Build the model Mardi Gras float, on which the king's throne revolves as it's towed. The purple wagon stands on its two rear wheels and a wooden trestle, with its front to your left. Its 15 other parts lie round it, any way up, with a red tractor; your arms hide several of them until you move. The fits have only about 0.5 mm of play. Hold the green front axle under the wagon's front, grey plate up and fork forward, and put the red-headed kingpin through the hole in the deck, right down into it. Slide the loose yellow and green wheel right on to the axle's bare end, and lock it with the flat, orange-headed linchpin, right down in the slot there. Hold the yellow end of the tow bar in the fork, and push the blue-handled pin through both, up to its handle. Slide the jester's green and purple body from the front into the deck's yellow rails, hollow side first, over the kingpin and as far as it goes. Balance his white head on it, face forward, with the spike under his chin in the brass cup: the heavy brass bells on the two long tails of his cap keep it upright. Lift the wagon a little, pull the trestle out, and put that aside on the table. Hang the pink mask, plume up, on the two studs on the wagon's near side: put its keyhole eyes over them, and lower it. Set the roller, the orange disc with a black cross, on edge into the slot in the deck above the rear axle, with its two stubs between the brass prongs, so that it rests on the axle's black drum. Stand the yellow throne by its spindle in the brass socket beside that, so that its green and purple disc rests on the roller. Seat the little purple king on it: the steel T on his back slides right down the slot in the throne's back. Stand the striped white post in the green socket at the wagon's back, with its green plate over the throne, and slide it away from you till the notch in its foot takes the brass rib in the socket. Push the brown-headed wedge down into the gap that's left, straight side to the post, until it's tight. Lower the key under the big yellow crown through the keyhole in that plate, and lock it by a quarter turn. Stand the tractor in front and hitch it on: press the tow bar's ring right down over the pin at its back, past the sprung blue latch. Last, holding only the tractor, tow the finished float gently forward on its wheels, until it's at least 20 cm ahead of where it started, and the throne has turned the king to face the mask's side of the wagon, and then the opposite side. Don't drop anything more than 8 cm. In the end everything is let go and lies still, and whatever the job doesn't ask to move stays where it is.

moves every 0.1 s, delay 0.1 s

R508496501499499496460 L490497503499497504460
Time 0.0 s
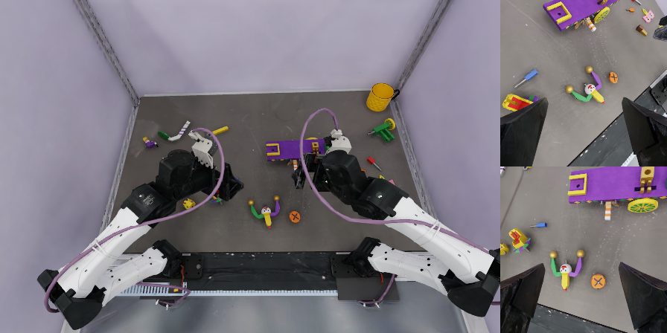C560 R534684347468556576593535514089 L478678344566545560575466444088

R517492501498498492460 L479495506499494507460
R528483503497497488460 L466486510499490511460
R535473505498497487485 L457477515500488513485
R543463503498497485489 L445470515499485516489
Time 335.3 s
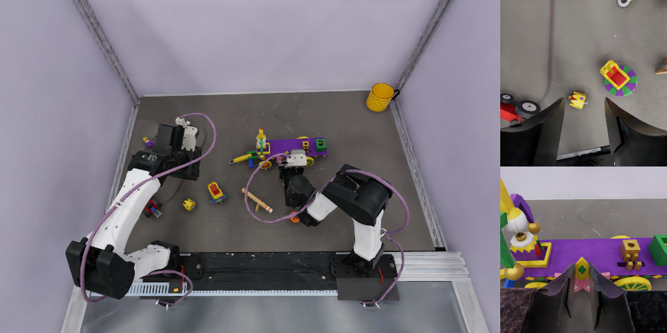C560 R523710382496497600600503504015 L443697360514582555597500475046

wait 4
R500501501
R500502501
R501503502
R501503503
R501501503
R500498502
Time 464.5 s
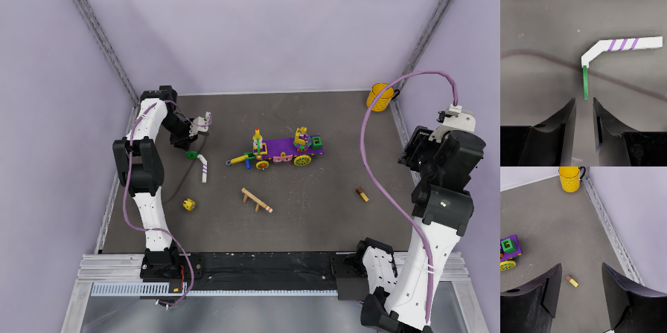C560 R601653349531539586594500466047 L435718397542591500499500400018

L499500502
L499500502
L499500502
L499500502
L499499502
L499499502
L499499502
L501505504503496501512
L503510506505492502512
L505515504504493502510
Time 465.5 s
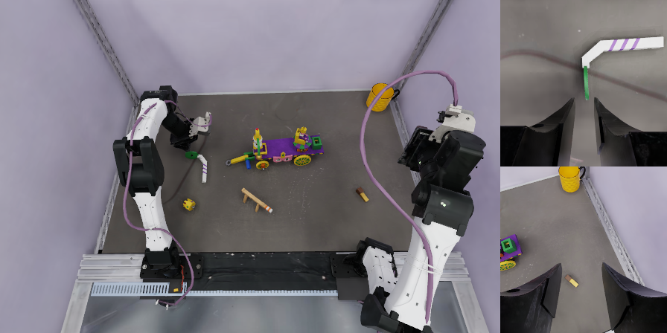C560 R601653349531539586594500466047 L435718397542591500500500400025

L506513502503495502500
L508506505505498502500
L509506504505499502500
L508507499503500502500
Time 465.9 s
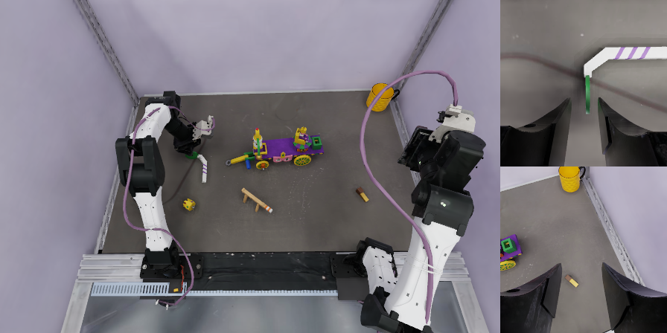C560 R601653349531539586594500466047 L436725398542591502504500400030

L507506497501500502500
L504501498
L503498499
L501498498
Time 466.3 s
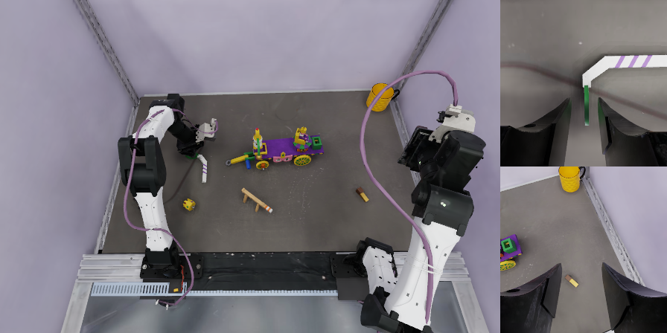C560 R601653349531539586594500466047 L438727397542591501503500400030

L501498498
L501499498
L501498498
L501498498
L500496499
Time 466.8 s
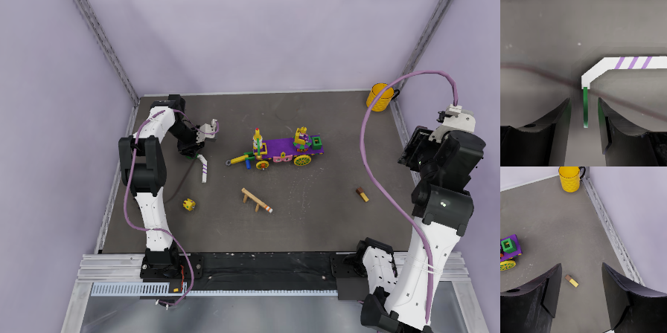C560 R601653349531539586594500466047 L438728397541591501503500400030

L499494501
L499494501
L500497501
hold
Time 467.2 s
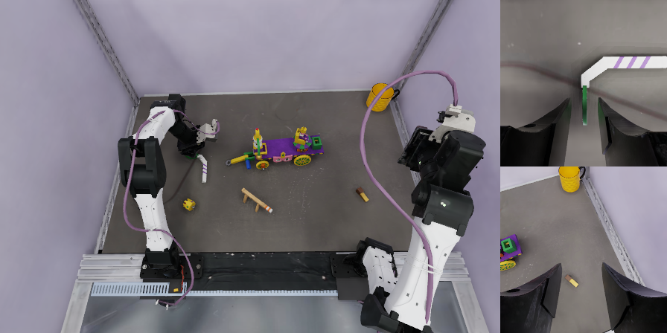C560 R601653349531539586594500466047 L438727397540591503504501400030

hold
hold
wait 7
L500502500500500499470
L500501500500500499470
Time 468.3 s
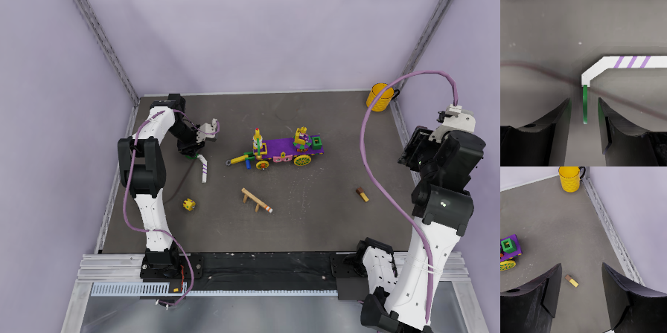C560 R601653349531539586594500466047 L438726397540591503504502400026

L500501500500500499479
hold
L500501499
L500501498
L500498497499499500496
L500494496
L501491498
L501487501500500500496
L502485505501501500496
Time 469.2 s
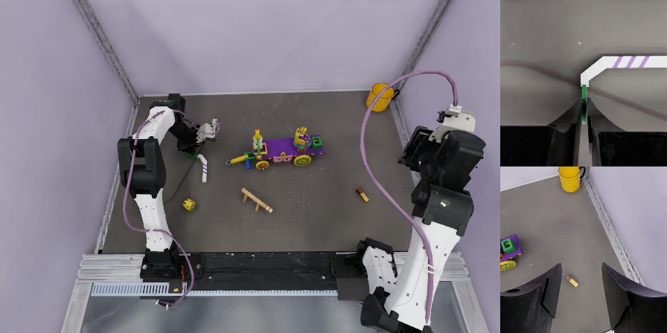C560 R601653349531539586594500466047 L438726397540591503504501400005

L504483510503502501496
L506483514505502502496
L507487514504503502496
L509489515504503503496
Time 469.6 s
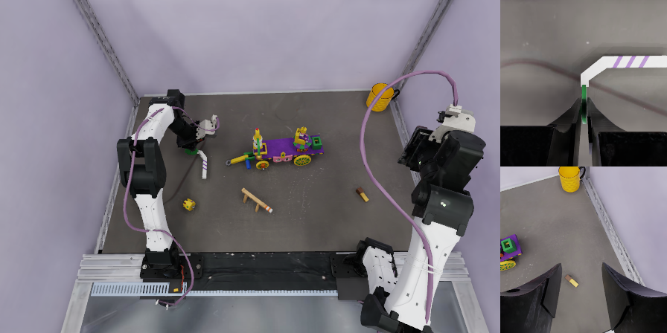C560 R601653349531539586594500466047 L439723399540591505504504400005

L508490517505504504496
L508492518505504504496
L509492519506504505496
L511491522507505505496
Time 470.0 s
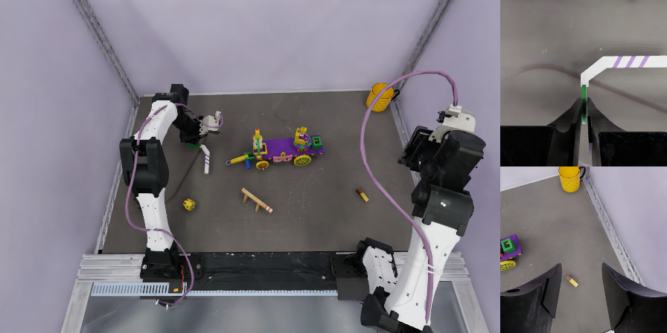C560 R601653349531539586594500466047 L442719403540591509501510400005

L512490524508505505496
L514489527509506505496
L515488528510506505496
L517487529512506506496
